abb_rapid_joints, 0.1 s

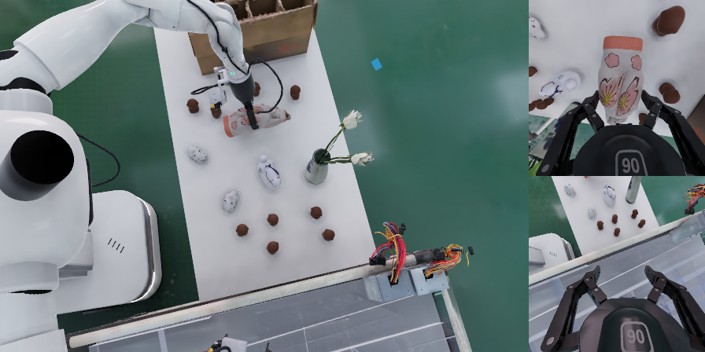R joints 136 -8 -88 73 -65 -93 12, 342 -353 339, 27 44 -85, 94 -32 13, 95. L joints -99 44 89 -55 88 62 77, 445 303 91, 13 -17 -98, -5 98 -18, 89. Camera 404 -215 1333, 4 24 -97, 99 -15 0
T_ROB_R: MoveAbsJ [136.1,-7.7,-88.3,73.4,-65.0,-93.5,12.4], vmax, fine, tool0;
T_ROB_R: g_MoveTo 94.7;
T_ROB_L: MoveAbsJ [-99.1,44.2,89.1,-54.9,88.0,62.3,77.2], vmax, fine, tool0;
T_ROB_L: g_MoveTo 88.6;

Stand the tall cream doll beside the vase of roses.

T_ROB_R: g_MoveTo 94.5;
T_ROB_L: MoveAbsJ [-93.4,36.3,84.0,-59.7,83.7,52.4,85.3], vmax, fine, tool0;
T_ROB_L: g_MoveTo 47.7;
